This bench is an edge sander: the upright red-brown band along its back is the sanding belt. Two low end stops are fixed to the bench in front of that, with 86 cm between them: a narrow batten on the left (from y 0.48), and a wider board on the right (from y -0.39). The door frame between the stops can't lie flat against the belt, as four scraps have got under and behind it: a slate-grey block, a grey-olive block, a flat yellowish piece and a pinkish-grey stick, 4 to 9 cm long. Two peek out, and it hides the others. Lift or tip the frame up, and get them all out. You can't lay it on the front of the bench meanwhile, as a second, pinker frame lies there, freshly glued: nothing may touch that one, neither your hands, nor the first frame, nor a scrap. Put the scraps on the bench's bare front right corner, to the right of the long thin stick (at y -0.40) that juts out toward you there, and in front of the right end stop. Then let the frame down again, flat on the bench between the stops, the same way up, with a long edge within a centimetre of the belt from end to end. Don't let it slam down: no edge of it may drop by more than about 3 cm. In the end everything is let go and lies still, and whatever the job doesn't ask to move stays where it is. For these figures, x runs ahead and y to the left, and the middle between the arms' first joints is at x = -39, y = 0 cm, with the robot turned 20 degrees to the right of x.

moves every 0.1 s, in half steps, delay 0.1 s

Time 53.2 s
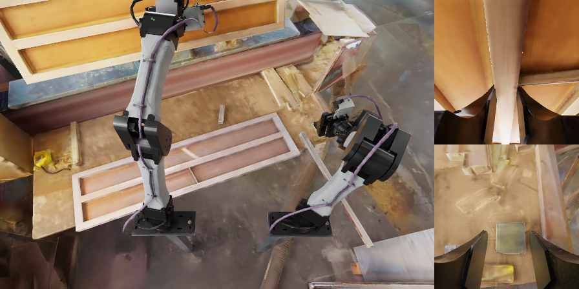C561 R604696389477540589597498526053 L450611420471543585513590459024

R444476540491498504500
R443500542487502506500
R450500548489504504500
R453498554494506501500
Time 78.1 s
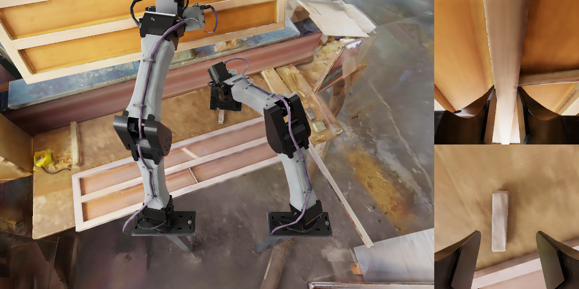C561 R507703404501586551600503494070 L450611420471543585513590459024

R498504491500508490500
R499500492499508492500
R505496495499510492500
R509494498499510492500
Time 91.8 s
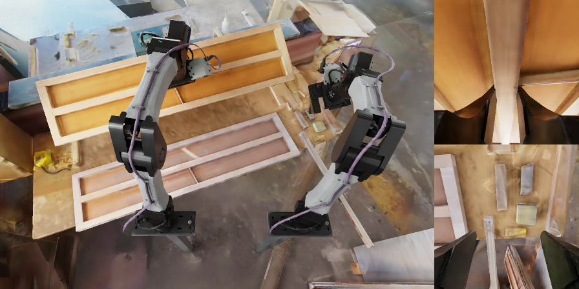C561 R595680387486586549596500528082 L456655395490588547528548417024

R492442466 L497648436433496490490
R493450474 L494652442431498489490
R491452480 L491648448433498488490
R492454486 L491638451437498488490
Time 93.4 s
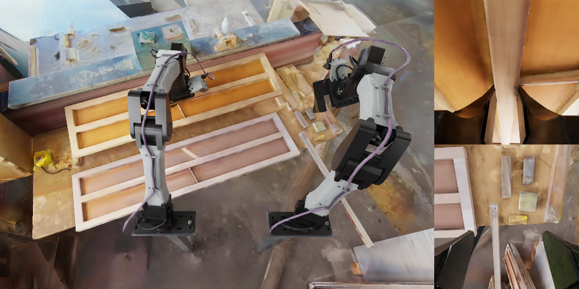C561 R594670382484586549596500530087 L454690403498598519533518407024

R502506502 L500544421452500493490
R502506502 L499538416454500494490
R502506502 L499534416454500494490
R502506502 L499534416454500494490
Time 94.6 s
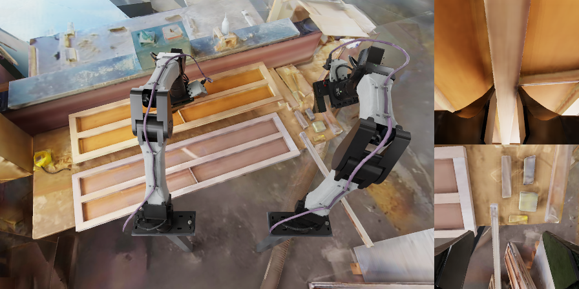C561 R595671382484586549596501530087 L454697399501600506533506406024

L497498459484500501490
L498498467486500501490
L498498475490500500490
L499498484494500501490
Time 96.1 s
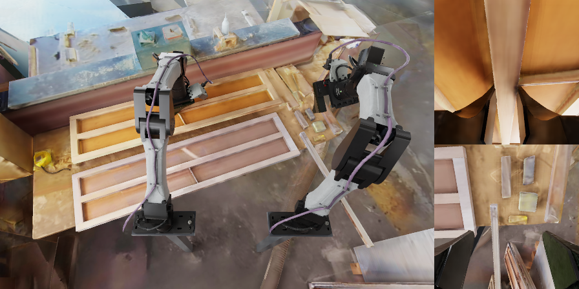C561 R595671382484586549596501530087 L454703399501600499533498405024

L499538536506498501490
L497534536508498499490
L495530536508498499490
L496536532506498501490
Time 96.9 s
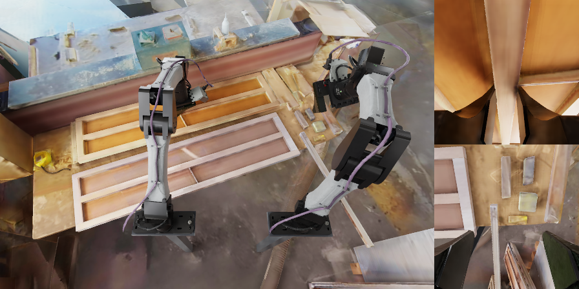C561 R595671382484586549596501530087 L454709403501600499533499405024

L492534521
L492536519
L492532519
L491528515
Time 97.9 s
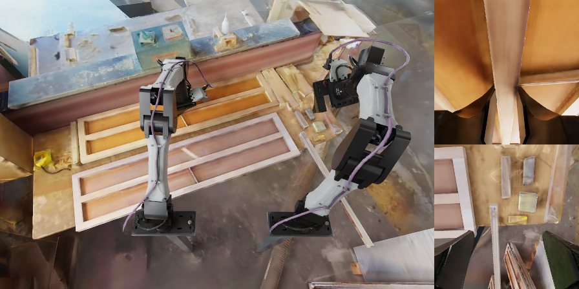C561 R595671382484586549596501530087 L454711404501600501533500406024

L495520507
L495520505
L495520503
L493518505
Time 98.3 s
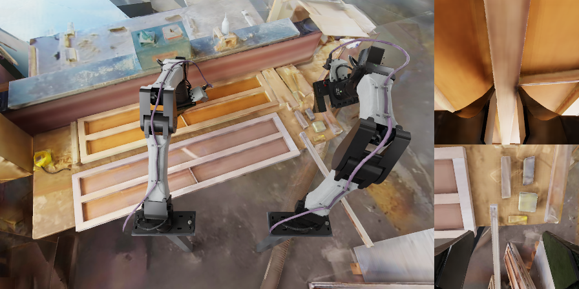C561 R595671382484586549596501530087 L454711405501600501533500406024

L493518507500498500490
L491516506
L491516506
L491516506
L491516506
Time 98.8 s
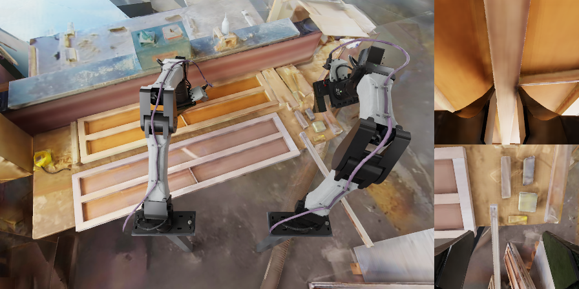C561 R595671382484586549596501530087 L454711405501600501533500406024

L491516506
L491516506
L491516506
L491516506
L491516506
L491516506
L493512503500498500522
L496506499500498500522
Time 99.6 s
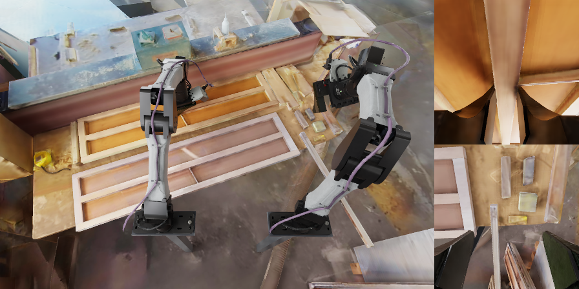C561 R595671382484586549596501530087 L454711405501600500533500406025

L496496499500498500519
L503488484
L505458483
L504428480
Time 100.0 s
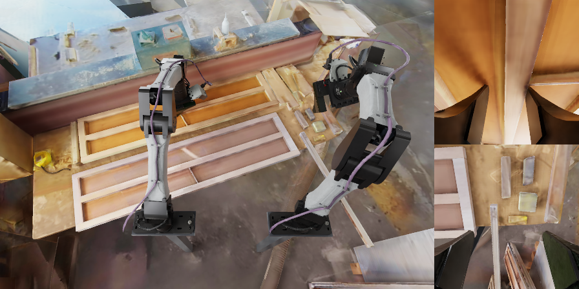C561 R595671382484586549596501530087 L453711407501600504535503406045

L500402465500500502511
L497388451505500505511
L492380421505500507522
L492364411511500508516
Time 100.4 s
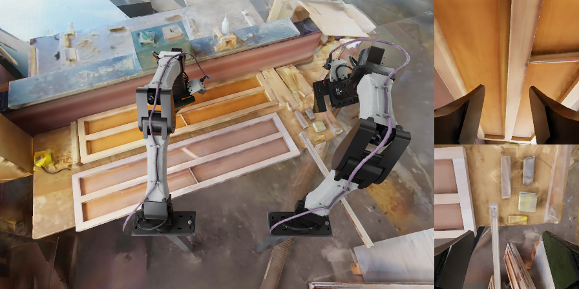C561 R595671382484586549596501530087 L452701407501600507535506407059

L492368413515500509521
L493384419515500509512
L496418436511500508511
L499446449505502507500
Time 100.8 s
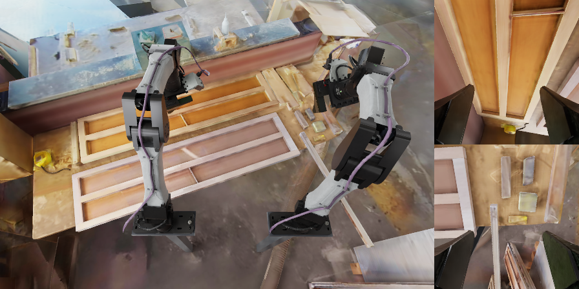C561 R595671382484586549596501530087 L450681396498598517535517408084

L503472460
L506484467
L508484469
L507482471
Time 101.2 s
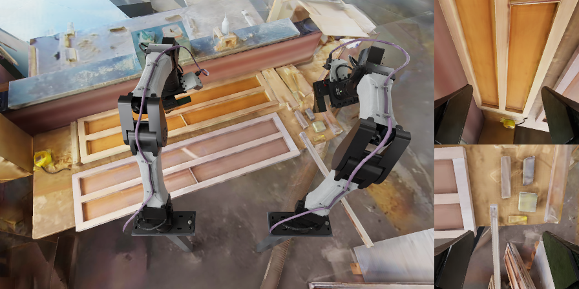C561 R595671382484586549596501530087 L449679395496598518535518408086

L509482471
L509482471
L506482477
L507486483
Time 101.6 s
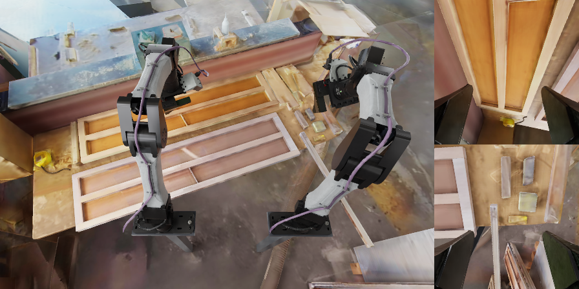C561 R595671382484586549596501530087 L449678394496598518535519408086

L507494485
L503504486
L500506490
L499504494
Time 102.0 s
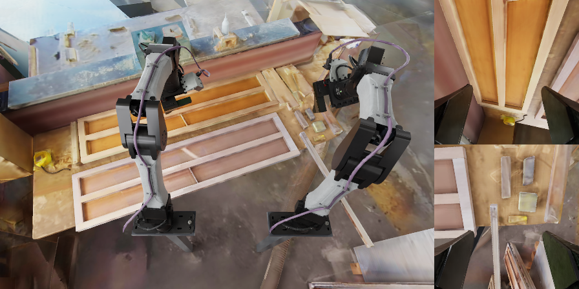C561 R595671382484586549596501530087 L450677392495598518534519408086

hold
hold
hold
hold
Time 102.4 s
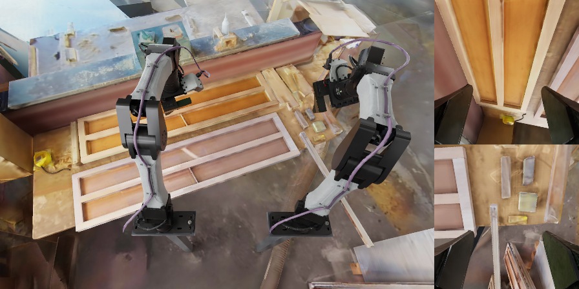C561 R595671382484586549596501530087 L450677392495598517534518408086

hold
hold
hold
hold
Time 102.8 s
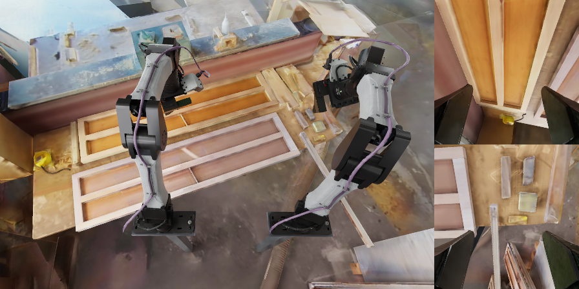C561 R595671382484586549596501530087 L450677392495598517534518408086

hold
hold
hold
hold
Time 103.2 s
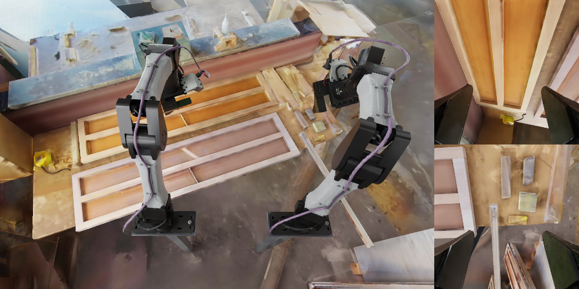C561 R595671382484586549596501530087 L450677392495598517534518408086

hold
hold
hold
hold
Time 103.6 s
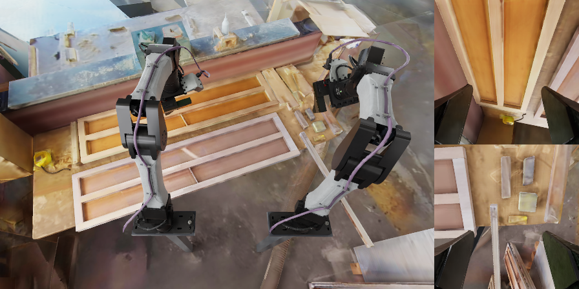C561 R595671382484586549596501530087 L450677392495598517534518408086

done
